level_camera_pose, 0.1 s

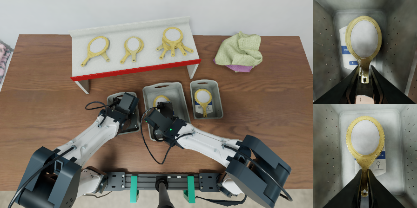R 46 758 189, -5 89 45, 99 0 10, 15. L -123 761 185, -2 97 22, 98 -2 17, 27. Camera 792, 1 94 34, 100 -1 0
R512690297495589545599500510015 L469690296498597522598498517027

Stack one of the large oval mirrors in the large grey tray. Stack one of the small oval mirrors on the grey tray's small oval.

R512691297497590543599498510037 L468691296496598521598500517050
